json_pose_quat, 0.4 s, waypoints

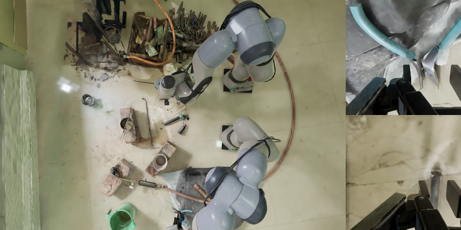R 475 -38 35, 7 1 -100, -10 100 0, 26. L 344 731 49, -3 -23 -97, 37 90 -22, 47. Camera 408 217 1141, 1 -12 -99, -100 -7 0
{"right": {"position": [0.475, -0.038, 0.035], "rotation": [0.036, -0.048, 0.998, 0.002], "gripper": 0.026}, "left": {"position": [0.344, 0.731, 0.049], "rotation": [0.007, 0.188, 0.975, -0.116], "gripper": 0.047}}

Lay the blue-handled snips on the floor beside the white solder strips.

{"right": {"position": [0.483, -0.037, 0.019], "rotation": [0.036, -0.050, 0.998, 0.001], "gripper": 0.027}, "left": {"position": [0.344, 0.725, 0.036], "rotation": [0.013, 0.193, 0.975, -0.110]}}
